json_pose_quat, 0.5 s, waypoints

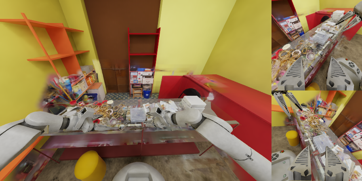R 433 -56 162, 53 52 -67, 84 -45 31, 70. L 403 256 162, 52 -47 -72, -74 -67 -9, 119. Base. Camera 50 26 671, 84 0 -55, -1 -100 0
{"right": {"position": [0.433, -0.056, 0.162], "rotation": [0.071, -0.750, -0.522, -0.400], "gripper": 0.070}, "left": {"position": [0.403, 0.256, 0.162], "rotation": [0.111, 0.840, -0.391, 0.359], "gripper": 0.119}, "base": [0.000, 0.000, 0.000]}

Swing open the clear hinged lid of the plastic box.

{"right": {"position": [0.433, -0.057, 0.162]}, "base": [0.025, -0.005, -0.004]}
